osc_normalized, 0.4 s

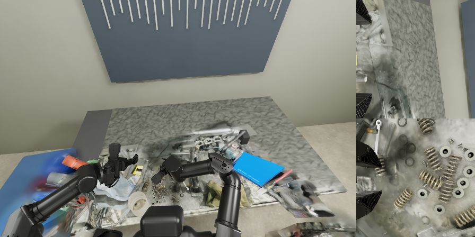R 452 -21 107, 20 -3 -98, 74 66 14, 39. L 478 228 364, 81 -10 -58, -15 -99 -3, 105. Camera -83 -59 1214, 70 -3 -71, -6 -100 -2

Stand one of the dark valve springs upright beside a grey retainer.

[0.076, 0.143, -0.124, -0.181, -0.251, 0.328, 0.28, 0.000, 0.000, 0.000, 0.000, 0.000, 0.000, -1.00]
